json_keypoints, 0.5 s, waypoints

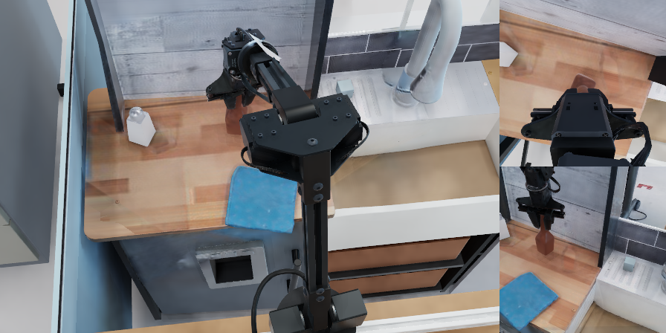R 359 75 107, 19 7 -98, 28 -96 -1, 16. Camera -190 93 849, 50 -3 -87, -6 -100 0
{"arm": {"points": [335.7, 66.9, 224.4, 353.8, 92.3, 107.2, 363.8, 58.0, 106.7]}}

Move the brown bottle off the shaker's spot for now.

{"arm": {"points": [345.3, 74.6, 200.9, 364.0, 94.0, 83.3, 371.2, 70.2, 83.2]}}
